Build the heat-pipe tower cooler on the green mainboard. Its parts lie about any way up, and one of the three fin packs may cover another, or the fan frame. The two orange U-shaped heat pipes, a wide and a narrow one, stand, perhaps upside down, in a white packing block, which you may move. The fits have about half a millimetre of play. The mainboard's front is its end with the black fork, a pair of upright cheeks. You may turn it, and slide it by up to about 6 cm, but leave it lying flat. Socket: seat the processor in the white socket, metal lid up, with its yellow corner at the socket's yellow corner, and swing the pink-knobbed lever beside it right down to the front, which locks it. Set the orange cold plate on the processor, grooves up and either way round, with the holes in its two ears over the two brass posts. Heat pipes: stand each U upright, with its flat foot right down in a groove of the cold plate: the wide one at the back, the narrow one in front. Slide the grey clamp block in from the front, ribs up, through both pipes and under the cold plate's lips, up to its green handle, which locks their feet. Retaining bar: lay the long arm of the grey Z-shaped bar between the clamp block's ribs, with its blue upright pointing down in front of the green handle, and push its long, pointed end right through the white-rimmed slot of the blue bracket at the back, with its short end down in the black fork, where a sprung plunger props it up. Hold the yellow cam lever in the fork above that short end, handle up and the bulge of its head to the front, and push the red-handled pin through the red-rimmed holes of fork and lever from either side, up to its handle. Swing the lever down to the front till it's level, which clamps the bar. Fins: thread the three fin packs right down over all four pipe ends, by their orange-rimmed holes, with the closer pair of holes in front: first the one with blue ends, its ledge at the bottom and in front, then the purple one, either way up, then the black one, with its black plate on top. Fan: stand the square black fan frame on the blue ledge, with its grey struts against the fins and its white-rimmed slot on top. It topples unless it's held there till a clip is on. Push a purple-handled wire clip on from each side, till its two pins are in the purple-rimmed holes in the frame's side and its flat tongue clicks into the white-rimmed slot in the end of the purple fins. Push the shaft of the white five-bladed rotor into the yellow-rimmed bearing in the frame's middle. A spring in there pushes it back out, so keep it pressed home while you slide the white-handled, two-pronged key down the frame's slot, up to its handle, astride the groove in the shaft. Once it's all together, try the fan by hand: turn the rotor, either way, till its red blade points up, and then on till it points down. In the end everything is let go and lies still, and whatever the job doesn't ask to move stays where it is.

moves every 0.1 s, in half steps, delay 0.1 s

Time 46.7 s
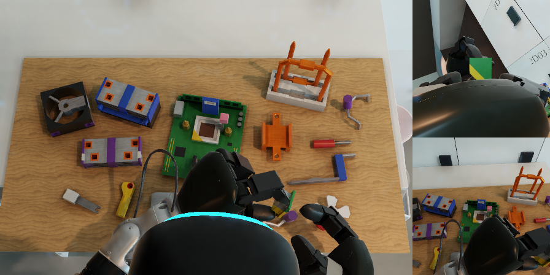C568 R531679294433449554531547583050e544666218 L521672299588547501545416529025e453676259

R504502499
R503502498
R503502498
R503502498
hold
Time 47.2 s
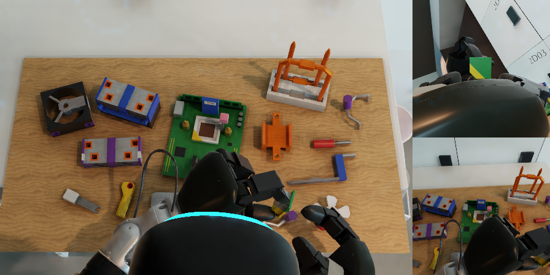C568 R532679294433449554531546583050e544665218 L521672299588547501545416529025e453676259

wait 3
R509506493
R517512486
R522500490506498485500
R522482498513494472500
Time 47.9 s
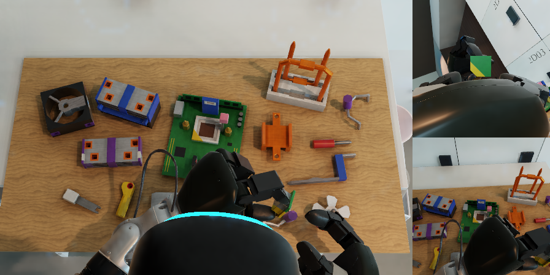C568 R534680292432450554532546583050e545665217 L521672299588547501545416529025e453676259

R512464508520492464500
R504454515521490463500
R501452520521490463500
R500450523522490460500
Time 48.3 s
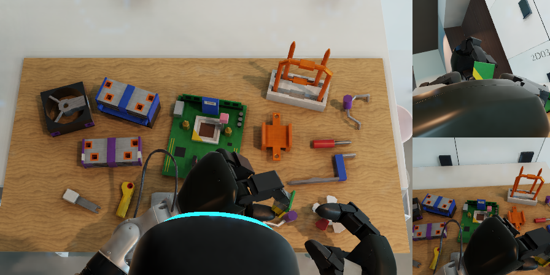C568 R535674294419461544535528589050e549664218 L521672299588547501545416529025e453676259

R499454524520492461500
R498454527520492461500
R498458530520492461500
R499460534522492460500
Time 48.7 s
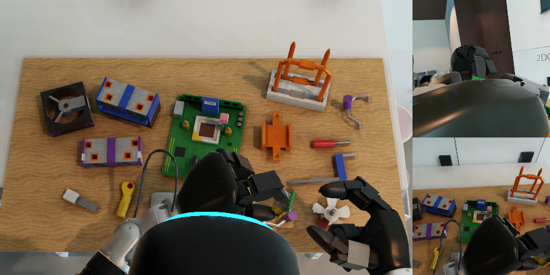C568 R535666298409477535534509594050e556663222 L521672299588547501545416529024e453676259

R500466538520492461500
R500470541520492461500
R499474547520492461500
R500478551519494459500
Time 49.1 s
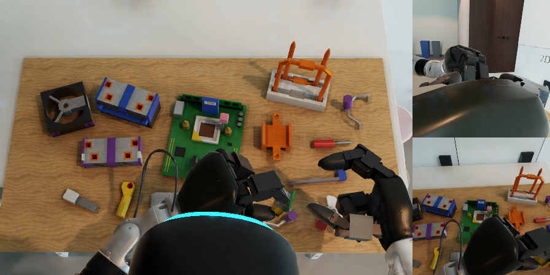C568 R534661304404492527528492596050e562664230 L521672299588547501545416529024e453676259

R498482555519494459500
R502486557519496459500
R502486560520494461500
R503486562520494461500
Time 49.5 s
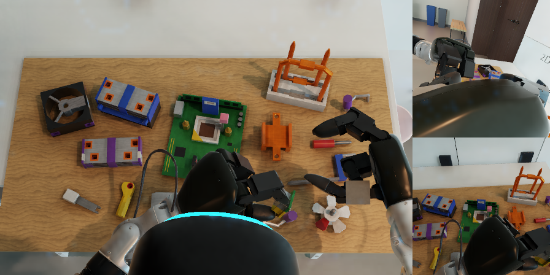C568 R532657313403513521517474595050e568662242 L521672299588547501545416529024e453676259

R503484562520494461500e525470570
R503484562520494461500e521468565
R503482562520494461500
R503480562522496460500
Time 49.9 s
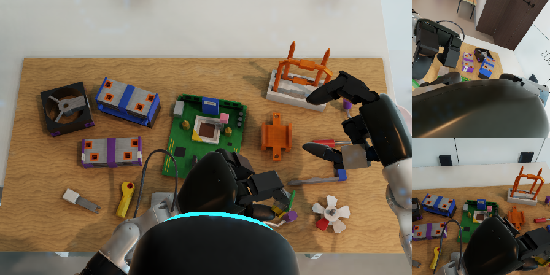C568 R531654324408535517502460592050e572657256 L521672299588547501545416529024e453676259

R503480562522494460500
R504480563522494460500
R504480563522494460500
R506480562524494460500
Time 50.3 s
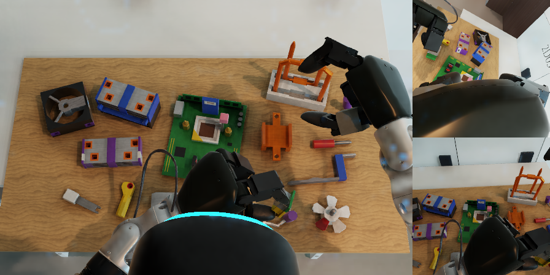C568 R530652334417554517486451586050e572652266 L521672299588547501545416529024e453676259

R506480559524494460500
R507480556524494460500
R503480552524494460500
R503482549524494460500
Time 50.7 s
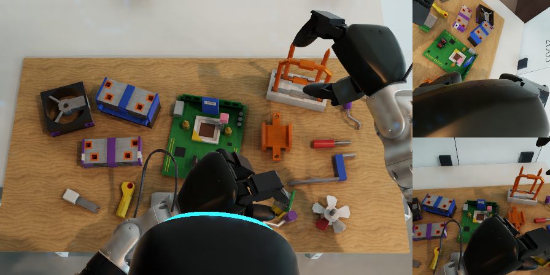C568 R530651343431570520468447579050e571648274 L521672299588547501545416529024e453676259

R504484543526492462500
R504484540526492462500
R503484536527492460500
R502482534528492462500
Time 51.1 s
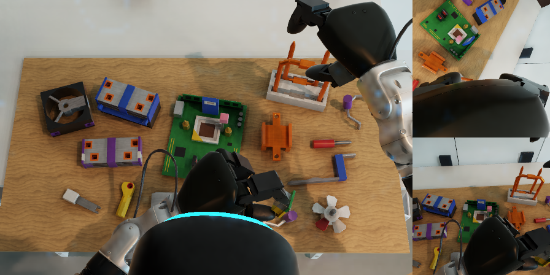C568 R530652348448582524451448570050e569644279 L521672299588548501545416529024e453676259

R501484530527492463500
R501482527527492466500
R500480523521494475500
R500478523521494478500
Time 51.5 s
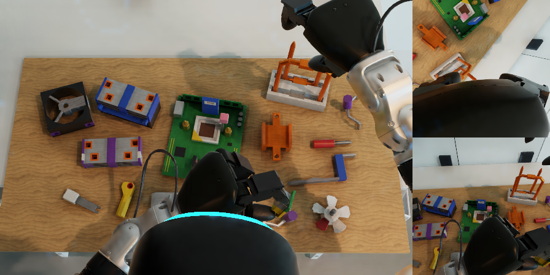C568 R530655352465589530436454561050e567642281 L521672299588548501545416529024e453676259

R499476524523494477500
R500474523523494477500
R499474518519496482500
R498474517516498488500
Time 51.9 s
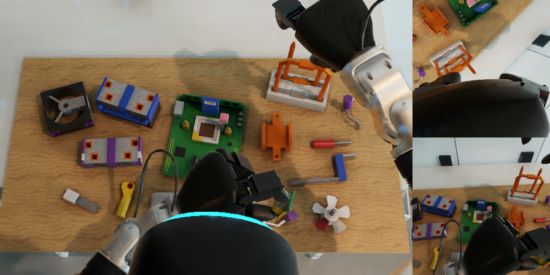C568 R530656353476590535427459555050e566641283 L521672299588548501545416529024e453676259

R498470514513500494500
R500468513512500498500
R500466513510500503500
R500466513510502503500
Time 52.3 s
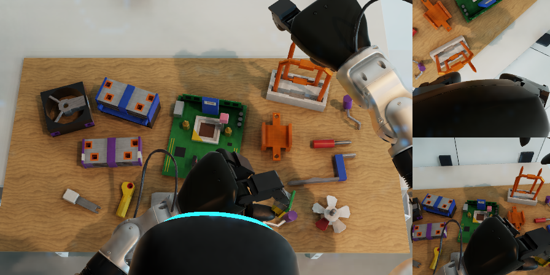C568 R530657354479591536425461553050e566641283 L521672299588548501545416529024e453676259

R500464513511502504500
R499472508508502504500
R498482504
R500490503
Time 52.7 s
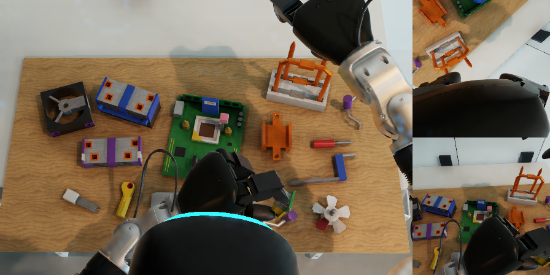C568 R530653355478589540426458553050e566640284 L521672299588548501545416529024e453676259

R498496501
hold
hold
hold
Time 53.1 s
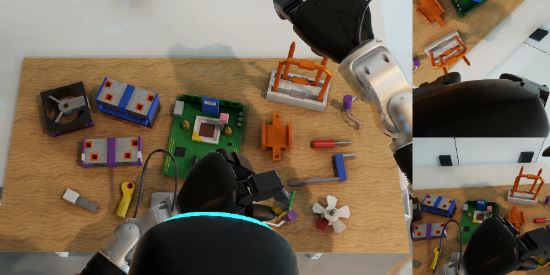C568 R529652355478589540426458552050e566640284 L521672299588548501545416529024e452676260

L495478509510500513490
L487458518518502526490
L483440527523504533490
L481440531525504534490
L474452541525502534490
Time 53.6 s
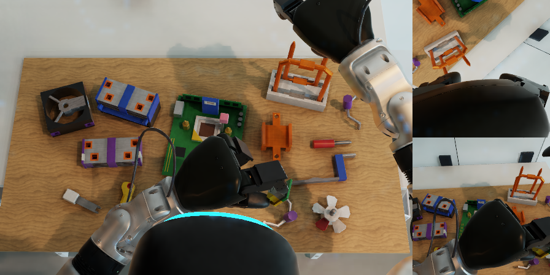C568 R529652355478589540426458552050e566640284 L519665303580560505558421519024e451674265

L467464549523502535490
L459480561523502535490
L455490569522502534490
L467498552513500523490
